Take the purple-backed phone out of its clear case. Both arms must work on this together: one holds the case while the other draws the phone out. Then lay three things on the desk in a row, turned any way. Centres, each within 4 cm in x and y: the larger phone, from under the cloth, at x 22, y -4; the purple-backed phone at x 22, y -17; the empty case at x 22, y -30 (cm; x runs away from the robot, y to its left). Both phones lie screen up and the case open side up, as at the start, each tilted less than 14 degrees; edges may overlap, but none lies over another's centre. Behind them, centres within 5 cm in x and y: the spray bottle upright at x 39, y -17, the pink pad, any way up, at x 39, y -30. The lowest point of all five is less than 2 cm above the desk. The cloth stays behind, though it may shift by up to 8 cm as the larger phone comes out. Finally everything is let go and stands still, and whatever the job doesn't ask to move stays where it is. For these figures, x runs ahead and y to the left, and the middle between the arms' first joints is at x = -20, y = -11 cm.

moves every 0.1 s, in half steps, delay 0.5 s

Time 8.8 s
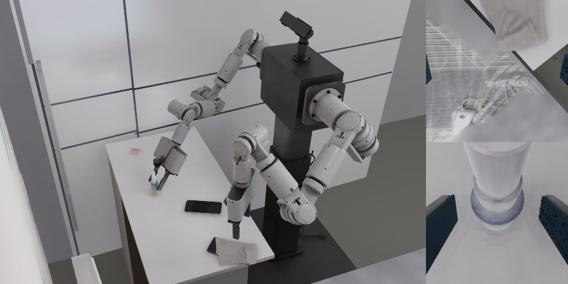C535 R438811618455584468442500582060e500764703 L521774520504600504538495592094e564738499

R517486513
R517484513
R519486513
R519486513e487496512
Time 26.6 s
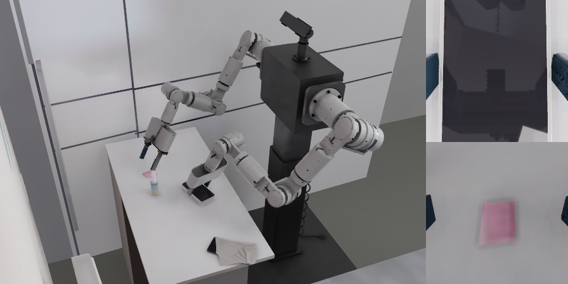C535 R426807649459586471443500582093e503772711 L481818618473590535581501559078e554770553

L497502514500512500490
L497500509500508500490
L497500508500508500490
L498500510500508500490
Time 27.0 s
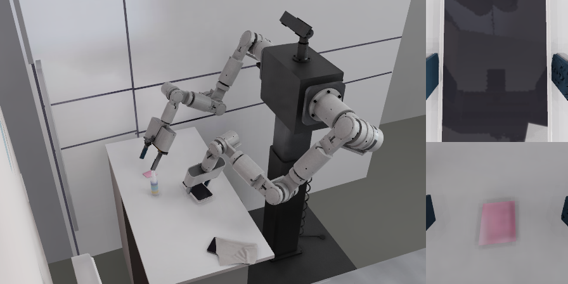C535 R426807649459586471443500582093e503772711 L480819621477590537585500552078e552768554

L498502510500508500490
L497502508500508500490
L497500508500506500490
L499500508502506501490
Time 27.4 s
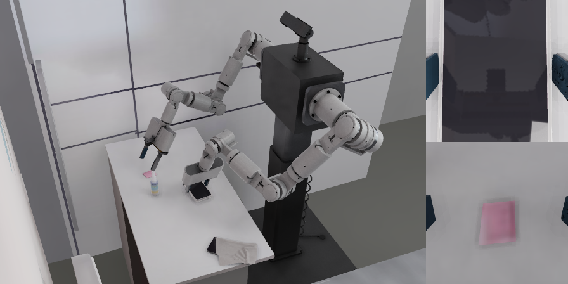C535 R426807649459586471443500582093e503772711 L480819623481590539590500544078e549765555

L500500506
L499502504500504500490
L498500506
L499500504
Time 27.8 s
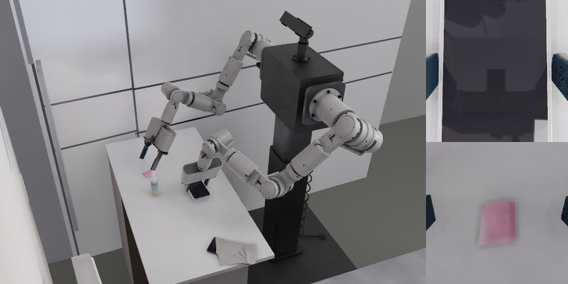C535 R426807649459586471443500582093e503772711 L479820625483590540592500539078e548763556

L499504502
L500504500
L500504500
L500504500
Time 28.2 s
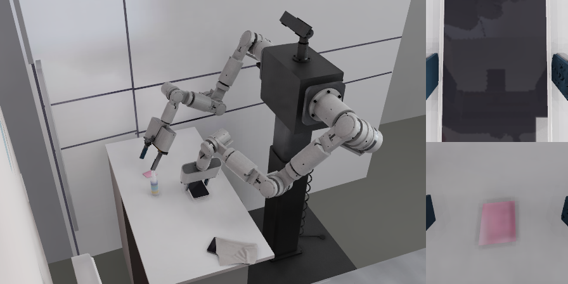C535 R426807649459586471443500582093e503772711 L479820626484590541593500536078e547763557

L500506500
L500506500
L500504500
L500504500
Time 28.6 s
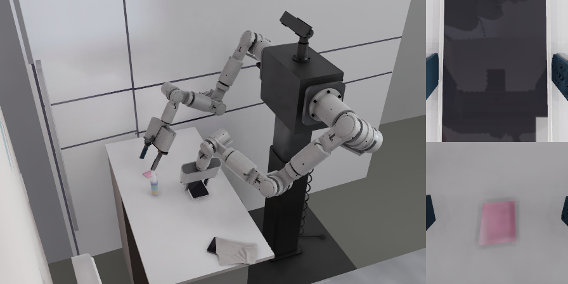C535 R426807649459586471443500582093e503772711 L479820626484590541593500536078e547763557

hold
hold
hold
hold
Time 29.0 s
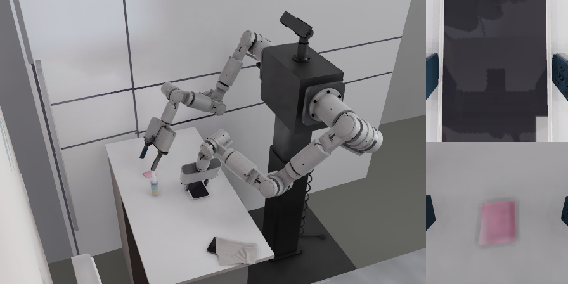C535 R426807649459586471443500582093e503772711 L479821626484589542593500536078e547763557

R503500499502498501500e499498497
R508504496503494499500e501500496
R517508495503486497500e504500495
R527510495506480496500e507502494
R534514493507476494500e509502493
R542516490505470493500e511504493
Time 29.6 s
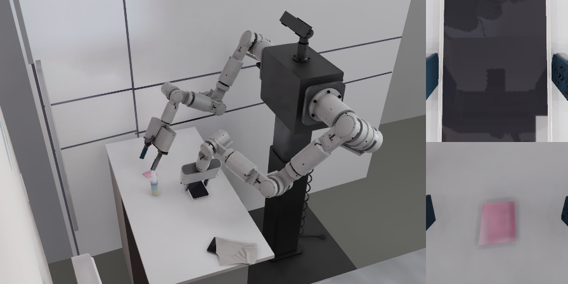C535 R426807649459586471443500582093e503772710 L479821627484589542593500536078e547763557

R548514490504466495500e513506494
R553516490504462495500e516506491
R558514487502458494500e515504488
R560512488502456494500e514504490
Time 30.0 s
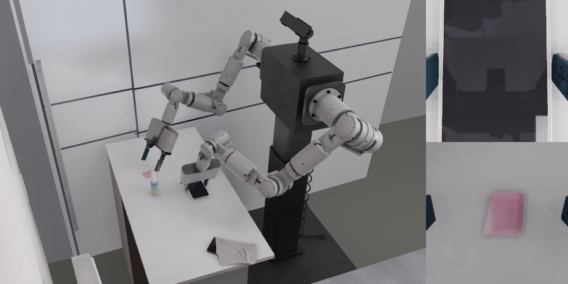C535 R430809648464588470433498574093e503772710 L479821627484589542593500536078e547763557

R562510489500456496500e515502488
R562506487497454497500e517504489
R562506487495454496500e515502488
R560502488492456497500e514502490
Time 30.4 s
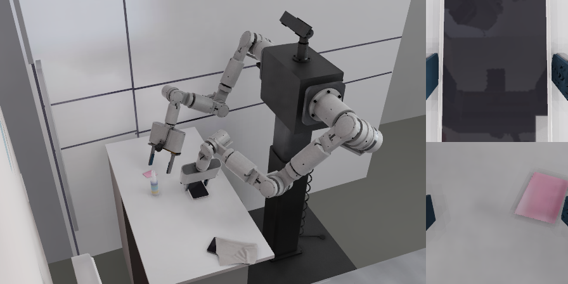C535 R441812646477591464415499552093e506773708 L479821627484589542593500536078e547763557

R557500489492458499500e514504490
R552498491492460499500e514502490
R550496493489464500500e514502492
R543494492489468500500e513504494
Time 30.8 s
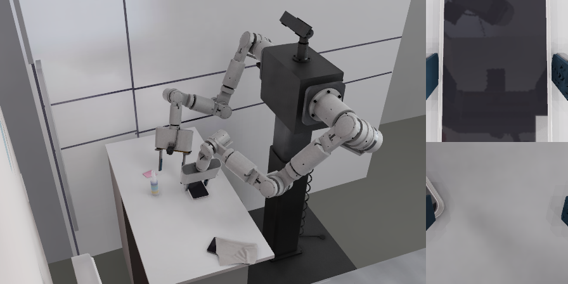C535 R455814643496591458401503515093e510774705 L479821627484589542593500536078e547763557

R536496494491472501500e509502493
R530496494491478501500e508502495
R523496496494484500500e508502496
R513496499497492501500e503500497
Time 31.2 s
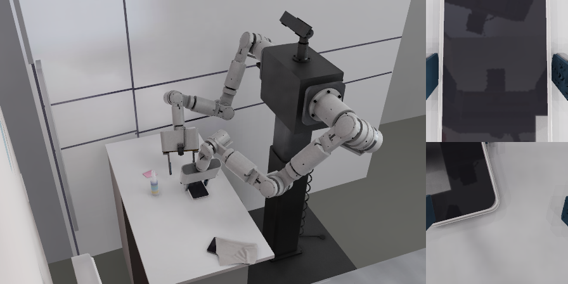C535 R466814641509588453401503487093e513775704 L479821627484589542593500536078e547763557

R504498500e502502501
hold
hold
hold
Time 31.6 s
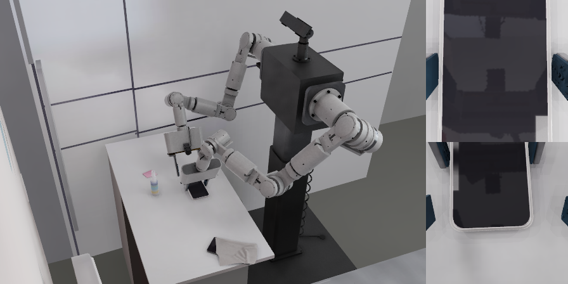C535 R473813640518585450406501466093e515775703 L479821627484589542593500536078e547763557

hold
R501508496 L501494503500502500514
R503514492 L501488503
R504514495 L499488502499500502496
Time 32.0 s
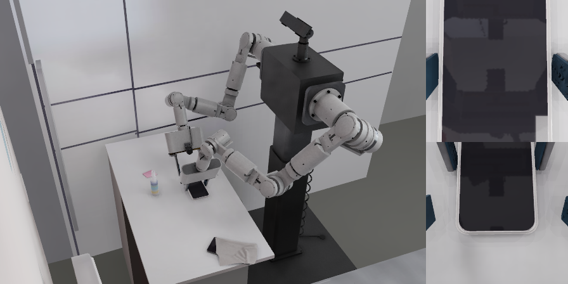C535 R474813640519584449406500466093e515775702 L479821627484589542593500536078e547763557

R504512495498498499500e488510527 L499490502499500502488
R502512494e484510532 L501490503
R501514498 L501490503499500502500
R502510494 L499492502
R503508497 L499492502
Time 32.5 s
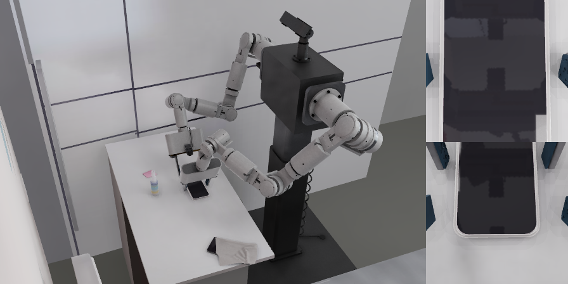C535 R474815639519584449406500466093e515776704 L479820627484589542594501535083e547763557

R503508497e489504517 L500492500
R501508496e485504522 L500494500
R500508500 L499496502499500502500
R500504500
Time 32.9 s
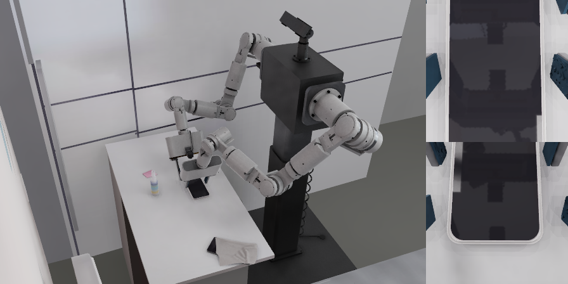C535 R475817638519584449406500465093e514777707 L479818628483589542594502535079e547762557

R500504500
R500506500
R500506500e490502516
R500504500e487502519
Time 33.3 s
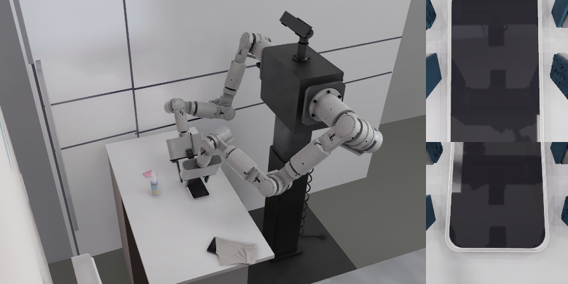C535 R475819637519584449406500465093e513778709 L479817628482589541594502535079e547762557

R499506502
R500506500
hold
R500502500500498500460
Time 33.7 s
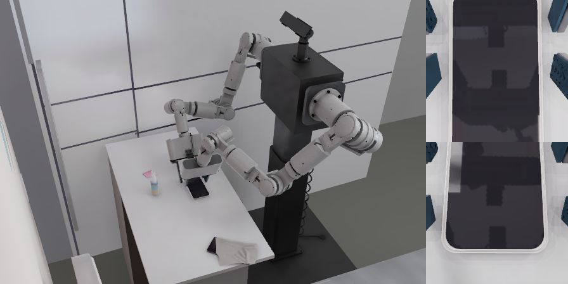C535 R476820637520584449406501465093e513778710 L479817628482589541594503535079e547762557

R500500500500498500460 L500502500
R500500500500500500460 L500504500
R500502500500500500460e491502514 L500506500
R500500500500500500460e488500515 L500506500
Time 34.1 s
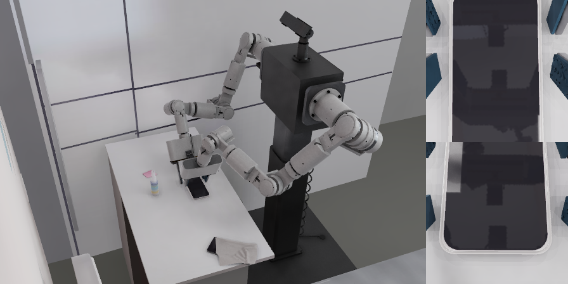C535 R475821637519584449406500465093e512779712 L479817628482589541594503535079e547762557

R499500502500500500460
hold
hold
hold
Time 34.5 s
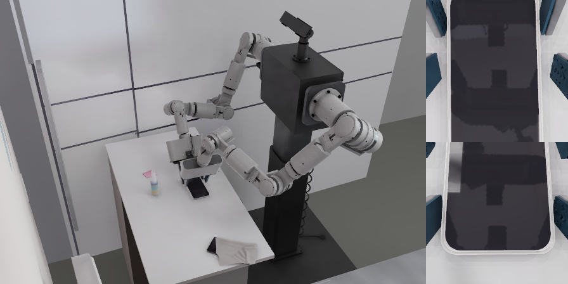C535 R475821637520584449407500464078e512779712 L479817628482589541594503535079e547762557

hold
hold
L500502500
L502504501
L502504501
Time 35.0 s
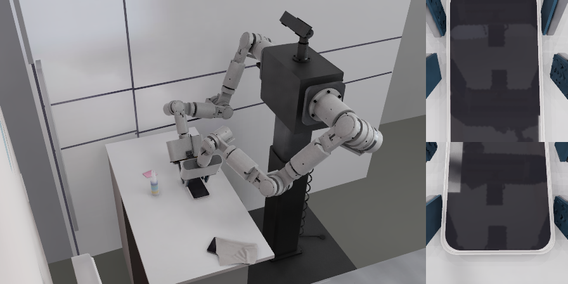C535 R476821637520584449407500464078e511779714 L479817628482589541594502535079e547762557

L502504501
L500504500
L500504500
L500504500
L500504500
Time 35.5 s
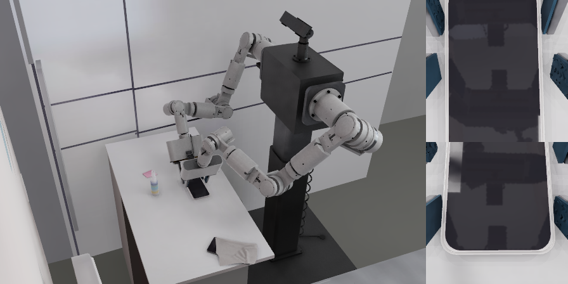C535 R476821637520584449407500464078e511779714 L479818628482589541594502535079e547763557

L500504500
L500506500
L500504500
L500502500500500500491
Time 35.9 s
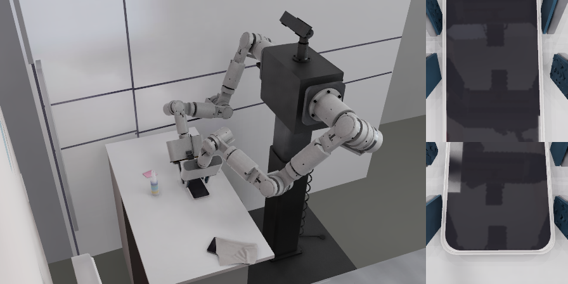C535 R476821637520584449407500464078e511779714 L479819628482589541594502535079e548763557

L500502500500500500491
L500500500500500500495
L500500500
hold
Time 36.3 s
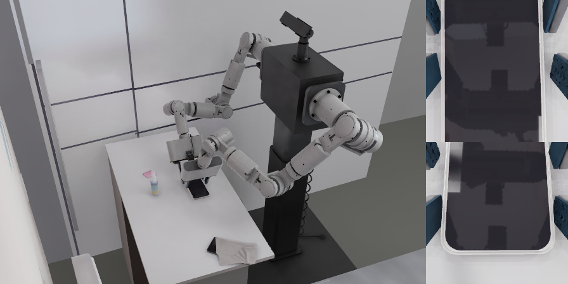C535 R476821637520584449407500464078e511779714 L479819628482589541594502535079e548763557

L500500500500500500506
hold
hold
hold
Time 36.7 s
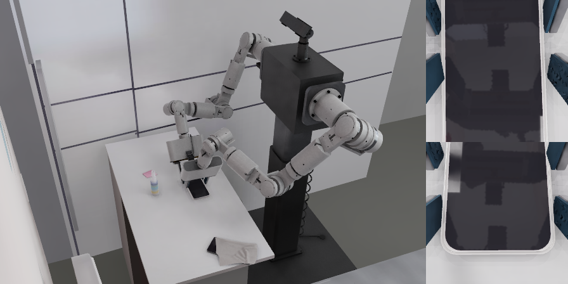C535 R476821637520584449406500465078e511779714 L479819628482589542594503534075e548764557

L503500499497500501500
L502498501496500505500
L500496500497500508500
L500496500497500508500
L503496499497500508500
L501496498497500508500
L500498500497500508500
L500498500497500508500e513516511
L502498501496500505500e514516514
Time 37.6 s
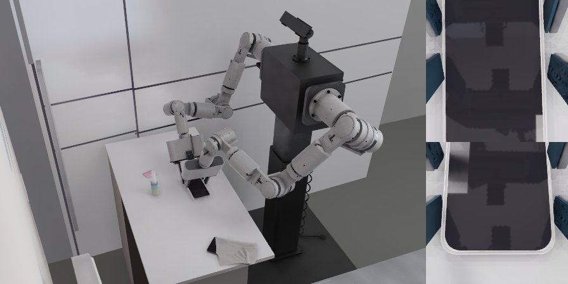C535 R476821637520584449407500464078e511779714 L479819629479589540593507535075e549765557

L502498501496500505500
hold
hold
hold
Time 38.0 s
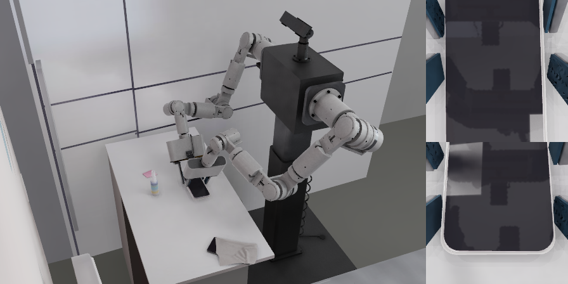C535 R476821637520584449407500464078e511779714 L479818628473589538593514535075e551767557

hold
L498496499503498497514
L499494497505498491500
L497492497504498489496
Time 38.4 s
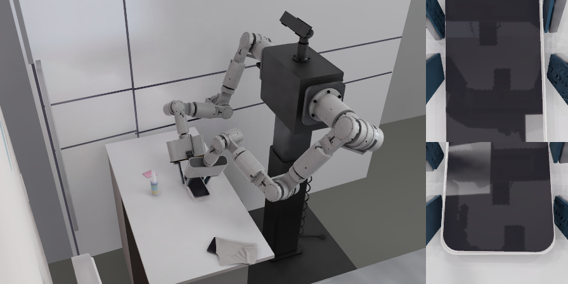C535 R476821637520584449407500464078e511779714 L480818628471589536593516534075e552769558

L496492499503498491489
L496492500505498491500
L496492499506498489500
L498494499502500494500
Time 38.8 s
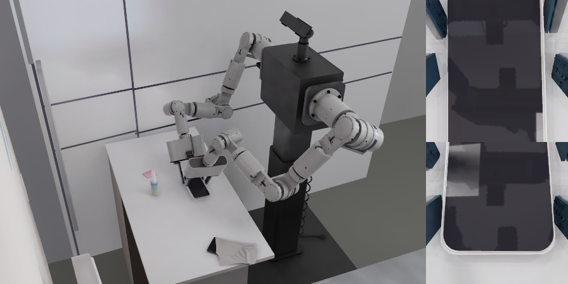C535 R476821637520584449407500464078e511779714 L479818628474589538593512536088e551768558

hold
hold
hold
L500502500
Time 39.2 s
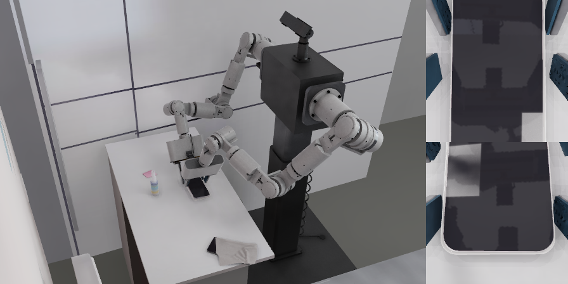C535 R476821637520584449407500464078e511779714 L479817627479589540593505537078e549765559

L500504500
L500504500
L500504500
L500504500e495494490
Le495494490
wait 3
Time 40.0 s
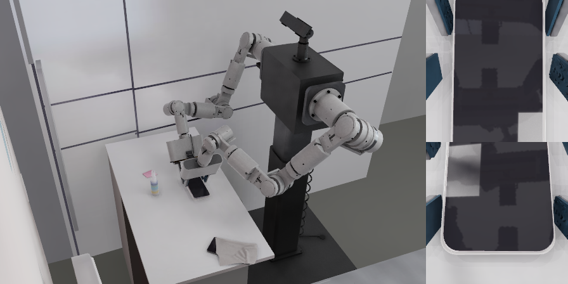C535 R476821637520584449407500464078e511779714 L479817627481589541593503537078e548764559

L500502500
L500504500
L500504500
L500504500
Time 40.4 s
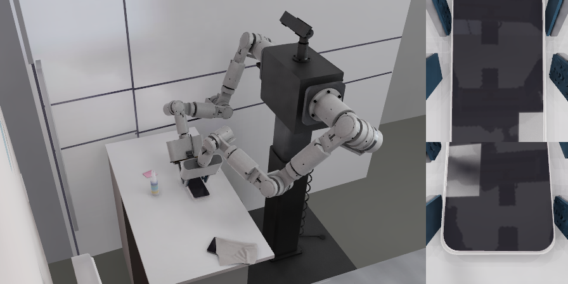C535 R476821637520584449407500464078e511779714 L479817628481589541593503537078e548763558

L502504501
L502504501
L500506500
L500504500
L500504500
L500504500
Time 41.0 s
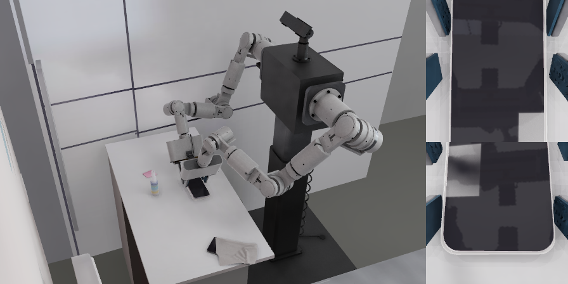C535 R476821637520584449407500464078e511779714 L479818628481589541593503537078e548764558

L500504500
L500504500500500500486
L500502500500500500486
L500500500500500500493
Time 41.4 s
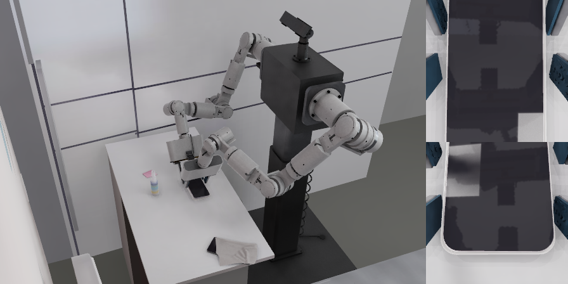C535 R476821637520584449407500464078e511779714 L479818628481589541593503537078e548764558

L500500500500500500493
L501502498500500500493
hold
hold
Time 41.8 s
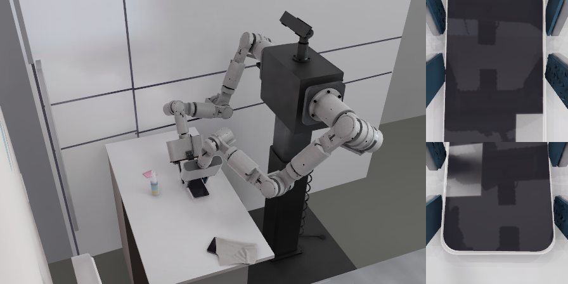C535 R475821637520584449407500464078e511779714 L479819628481589541593503537072e548764558

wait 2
L500496500
L500492500
L500490500
L500488500
L500488500
L500488500
L501488498
L500488494
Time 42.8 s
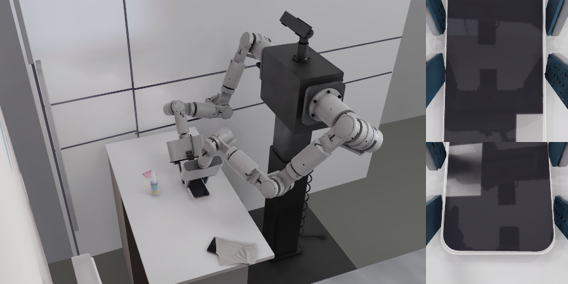C535 R476821636520583449407501465078e511779714 L479818628481589541593503537072e548764558

Re492500510 L502486494
Re490500509 L502488494
L502490494
R498494506 L503484492
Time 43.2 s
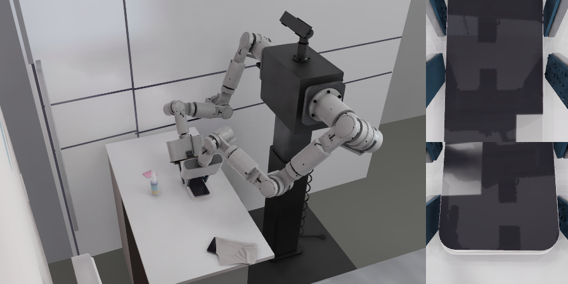C535 R476821637520583449407501464078e511779714 L479816628481589541593503537072e548763557

R495486513 L504478489e494488483
R494486515 L505476487e492488480
R496490511 L502482488
R499494504 L500492496
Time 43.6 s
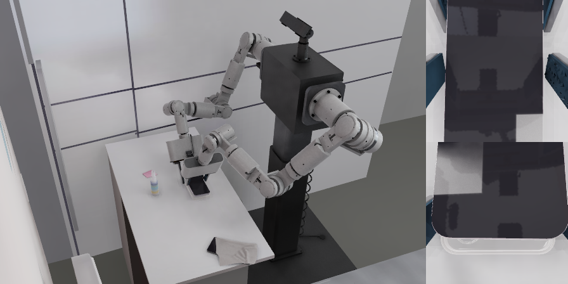C535 R476821637520584449407500464078e510779715 L480814626481589540593503537072e547762556

hold
hold
hold
R492498504e497498501
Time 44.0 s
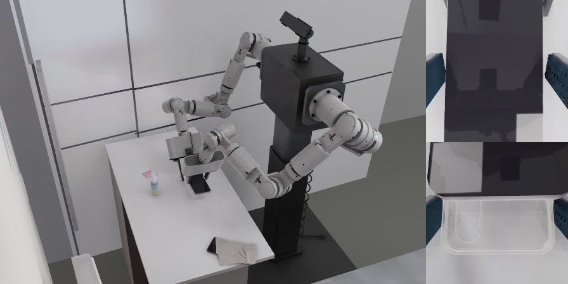C535 R475819640520584449407500464078e509779716 L480809624481589540593503537072e547761553

R476494514500500504490e499496491
R455488530498500510490e502494484
R442486547498500510490e502492477
R442490564502502507490e500488470
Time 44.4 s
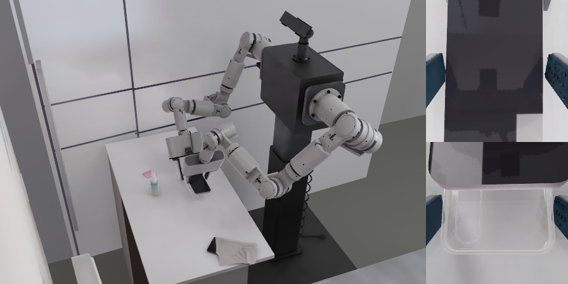C535 R475818640520584449407501464078e509779716 L480809623481589540593503537072e546761553

R452496574e501488468
R468502582503504499490e502488471
R487508582501504496490e503490474
R504512576501504492490e505490476
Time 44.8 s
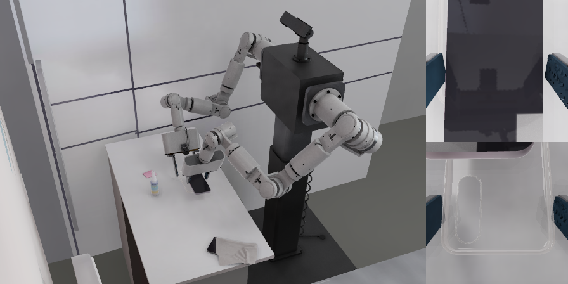C535 R465816646515584448407495464078e508777713 L480809623481589540593503537072e546761553

R518514562500502489490e503492480
R519510546497502490490e501494485
R512506526498502495490e501496492
R504502508e501498498
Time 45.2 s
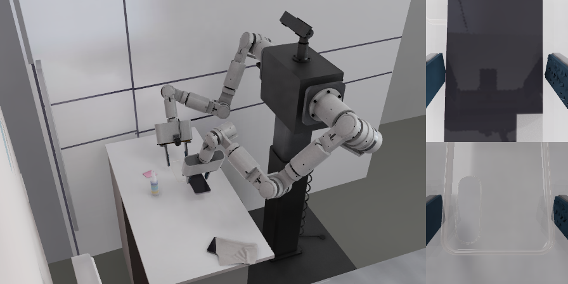C535 R458816664514585449407494465078e509775707 L480809623481589540593503537072e546761553

hold
hold
hold
hold
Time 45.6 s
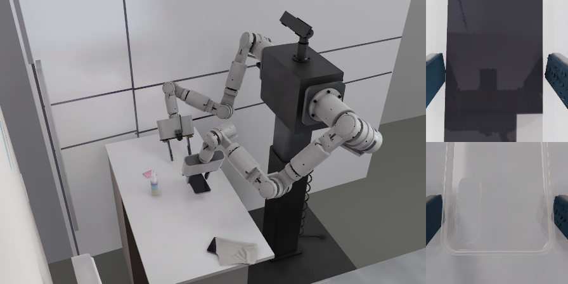C535 R461818674518584448406500466078e509774703 L480809623481589540593503537072e546761553

L498510506501500498490
R500502500 L497522509502500494490
R500504500 L497520509
R500504500e499512521 L496518511501500496490
R500504500e499516527 L495522513
R499504502 L496520511501500496490
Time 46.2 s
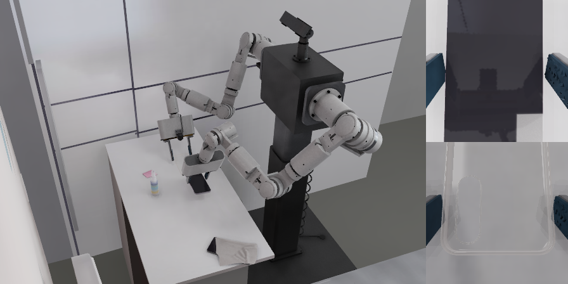C535 R462818675518584448406500466078e509774703 L480810623481590540593503538072e546761553

R500504500 L496518511502500494490
R500504500 L496522511
Re499510521 L496518511501500496490
R500504500e498512523 L498514506e494492498
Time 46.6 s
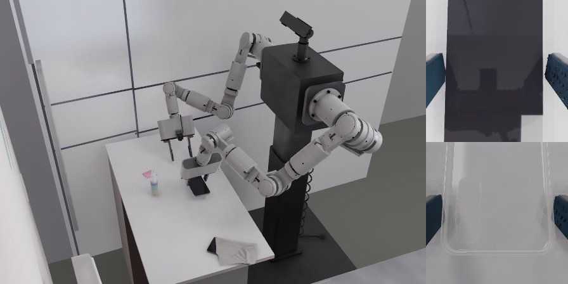C535 R462819674519583448406500466078e509775705 L479815626484590541593499538072e546761556

R499506502 L499514502e498498493
L500508500
hold
R500500500500500500516 L500500500500500500523
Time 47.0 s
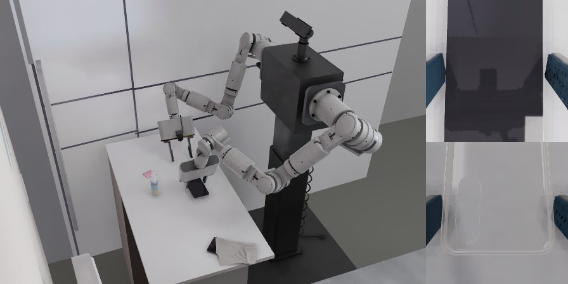C535 R462820674519583448406500467078e510776707 L478819628487590542592495538072e545760558

R500500500500500500516 L500500500500500500523
R500500500500500500512 L500500500500502500514
hold
hold
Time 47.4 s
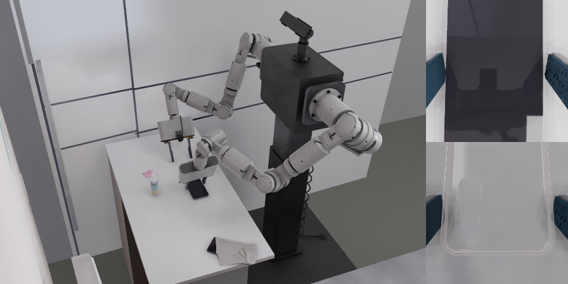C535 R462820675519584448406500466078e510777709 L478820628487589543592495538072e545759558

hold
hold
R501488496 L500488500
R502478494 L500476500
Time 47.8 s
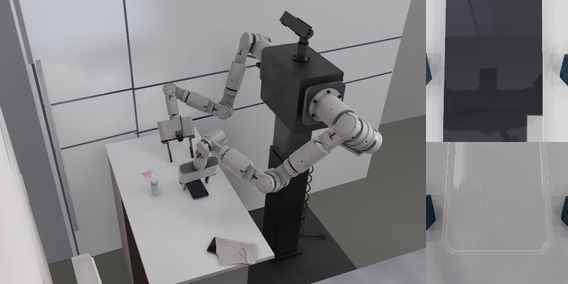C535 R462820675519584448406500466093e509777709 L478821628488590543593495537094e544759558

R502476494e491500512 L500472500
R503474492e491502514 L500472500
R502474494 L500474500
R502474494 L500474500
R502474494 L500472500
R503474492 L498472499
